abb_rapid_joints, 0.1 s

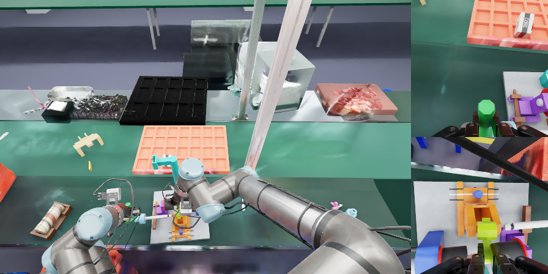R joints 125 -80 115 -135 -82 28, 345 139 111, 6 22 -97, -14 97 21, 12. L joints 42 -154 156 -109 -65 -233, 302 336 137, 50 7 -86, 16 -99 2, 20. Camera -59 10 974, 68 4 -73, 5 -100 0
T_ROB_R: MoveAbsJ [124.6,-80.4,115.2,-134.6,-81.7,27.8], vmax, fine, tool0;
T_ROB_R: g_MoveTo 11.6;
T_ROB_L: MoveAbsJ [42.0,-154.4,155.6,-109.3,-65.2,-233.3], vmax, fine, tool0;
T_ROB_L: g_MoveTo 20.1;

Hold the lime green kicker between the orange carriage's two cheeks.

T_ROB_R: MoveAbsJ [125.2,-80.1,114.5,-133.7,-83.5,27.8], vmax, fine, tool0;
T_ROB_R: g_MoveTo 0.0;
T_ROB_L: g_MoveTo 0.0;
